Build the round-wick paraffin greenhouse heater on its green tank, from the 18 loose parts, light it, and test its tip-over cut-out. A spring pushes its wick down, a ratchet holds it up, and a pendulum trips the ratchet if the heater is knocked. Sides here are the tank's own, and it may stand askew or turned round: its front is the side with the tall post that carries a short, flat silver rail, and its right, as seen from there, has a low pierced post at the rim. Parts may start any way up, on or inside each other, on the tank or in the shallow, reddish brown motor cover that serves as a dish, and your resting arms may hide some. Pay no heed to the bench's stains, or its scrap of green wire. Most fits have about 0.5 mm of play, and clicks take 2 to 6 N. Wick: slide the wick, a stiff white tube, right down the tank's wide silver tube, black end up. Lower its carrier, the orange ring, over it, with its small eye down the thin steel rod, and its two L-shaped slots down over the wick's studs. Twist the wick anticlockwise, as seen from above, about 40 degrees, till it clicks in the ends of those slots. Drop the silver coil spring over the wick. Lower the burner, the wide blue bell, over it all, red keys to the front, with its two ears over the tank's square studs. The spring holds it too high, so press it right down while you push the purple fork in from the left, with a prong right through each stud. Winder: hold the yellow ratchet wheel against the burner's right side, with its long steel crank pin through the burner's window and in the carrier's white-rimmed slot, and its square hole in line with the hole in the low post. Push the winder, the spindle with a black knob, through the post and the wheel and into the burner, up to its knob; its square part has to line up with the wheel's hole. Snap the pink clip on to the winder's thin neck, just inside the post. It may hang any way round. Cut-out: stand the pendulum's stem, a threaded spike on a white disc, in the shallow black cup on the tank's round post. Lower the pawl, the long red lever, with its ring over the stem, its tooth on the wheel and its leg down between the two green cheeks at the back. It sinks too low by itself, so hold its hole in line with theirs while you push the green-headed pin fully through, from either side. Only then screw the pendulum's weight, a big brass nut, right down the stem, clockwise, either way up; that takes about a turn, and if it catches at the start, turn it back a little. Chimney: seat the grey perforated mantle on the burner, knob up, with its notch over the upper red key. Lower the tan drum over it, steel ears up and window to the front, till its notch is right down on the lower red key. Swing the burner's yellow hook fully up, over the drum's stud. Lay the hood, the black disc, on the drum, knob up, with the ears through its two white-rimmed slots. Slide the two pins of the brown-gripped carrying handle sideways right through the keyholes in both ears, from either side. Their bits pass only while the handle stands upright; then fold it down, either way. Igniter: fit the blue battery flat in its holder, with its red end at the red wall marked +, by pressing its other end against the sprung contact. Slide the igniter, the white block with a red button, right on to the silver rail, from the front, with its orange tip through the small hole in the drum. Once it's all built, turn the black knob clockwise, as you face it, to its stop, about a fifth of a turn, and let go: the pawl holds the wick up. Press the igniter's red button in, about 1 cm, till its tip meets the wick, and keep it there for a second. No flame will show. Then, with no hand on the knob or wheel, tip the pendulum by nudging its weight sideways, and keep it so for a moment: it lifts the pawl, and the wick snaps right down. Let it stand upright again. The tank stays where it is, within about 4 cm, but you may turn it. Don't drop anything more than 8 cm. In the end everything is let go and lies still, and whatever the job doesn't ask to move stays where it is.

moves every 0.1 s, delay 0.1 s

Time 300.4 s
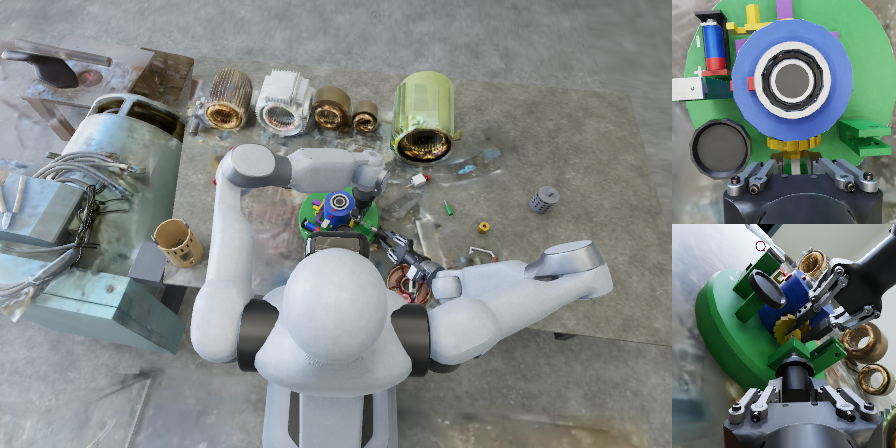C562 R544803403443532576530423556030e637706328 L529804414499600501555500584024e454691381

R495500502
R495500502
R495500502
R495500502
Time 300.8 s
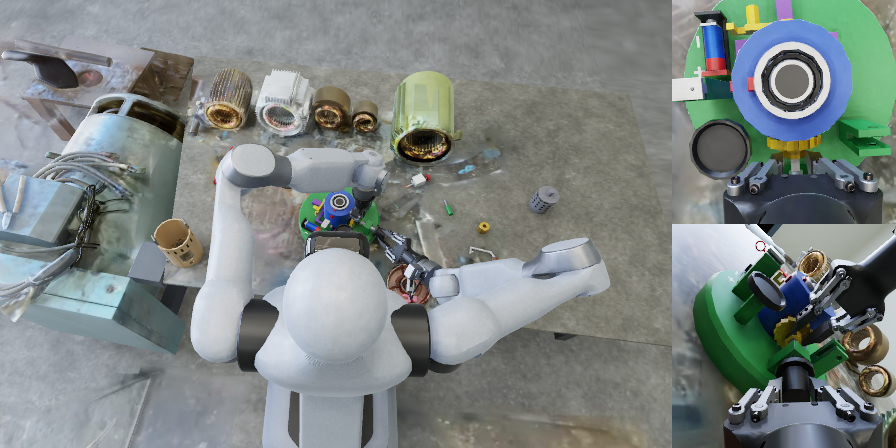C562 R543803404443532576530423556030e637706329 L529804414499600501555500584024e454691381

R495500502
R495500502
R495500502
R495500502
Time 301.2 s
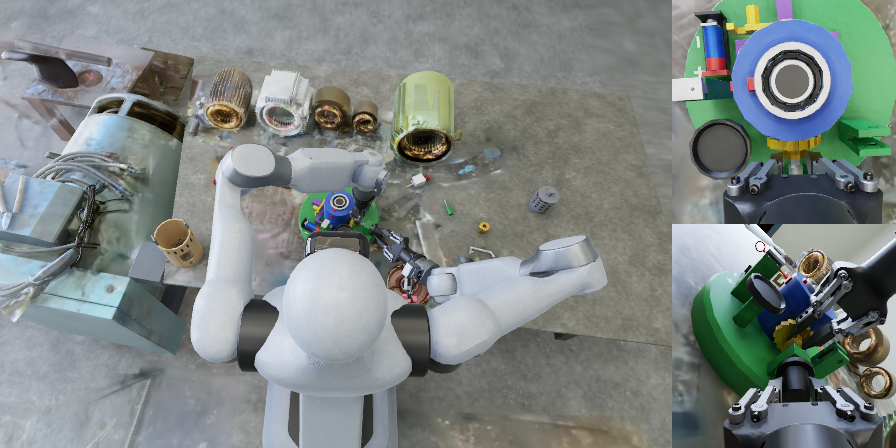C562 R541803405443532576530423556030e636707331 L529804414499600501554500584024e454691381

R495500502
R495500502
R495500502
R494500501
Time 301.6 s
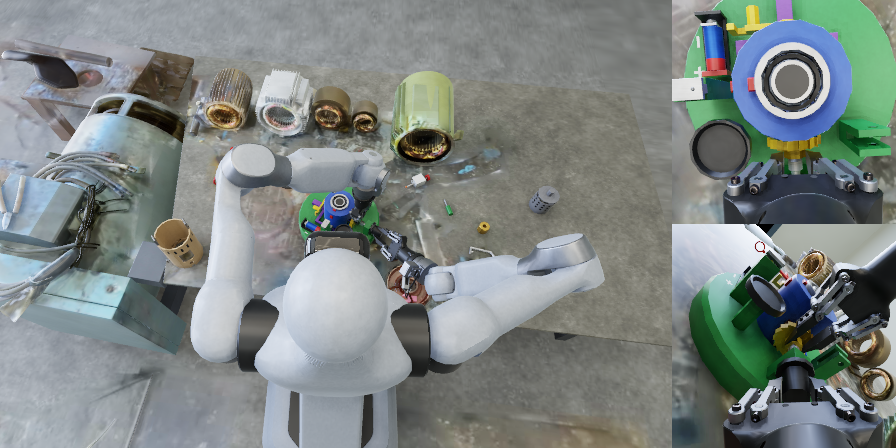C562 R540803406443532576530423556030e635707332 L529804414499600501554500584024e453691381

R494499501501499501490
R493498501
R500500500500500500490
hold
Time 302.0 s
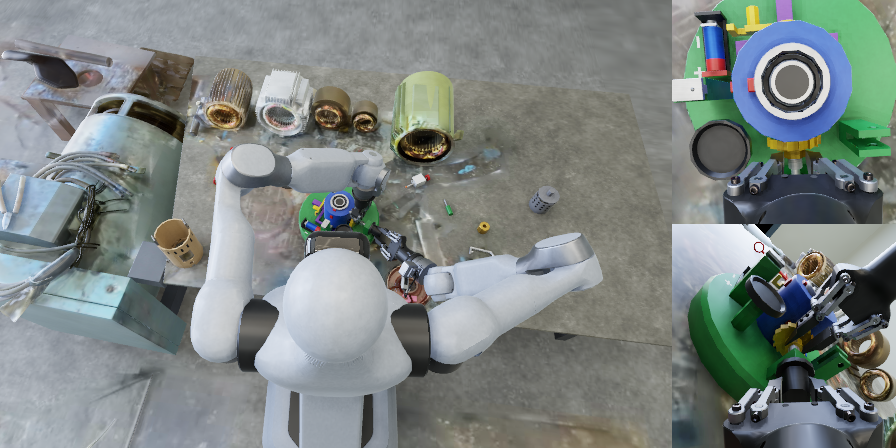C562 R539803406443532576531422555030e635707332 L529804414499600501554500584024e453691381

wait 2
R499500500500500500519
R499500500500500500519
R499500500500500500516
R500501500500500500505
hold
